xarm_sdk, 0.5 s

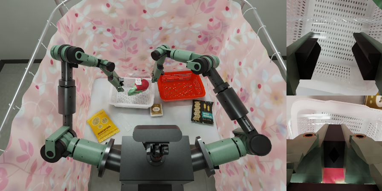R 562 -15 233, 2 18 -98, -100 -6 -3, 0. L 534 220 185, 9 -27 -96, -99 -12 -6, 37. Camera -183 29 1303, 50 2 -87, 0 -100 -3
right.set_servo_cartesian([562.4, -14.7, 232.9, -178.3, 10.4, -86.4])
right.set_gripper_position(0)
left.set_servo_cartesian([534.4, 219.7, 184.7, -176.3, -16.2, -84.1])
left.set_gripper_position(418)

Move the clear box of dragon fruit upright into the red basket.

right.set_servo_cartesian([577.4, -91.0, 253.0, -178.5, 6.4, -86.0])
left.set_servo_cartesian([550.5, 129.0, 184.2, -175.9, -23.1, -83.2])
left.set_gripper_position(420)
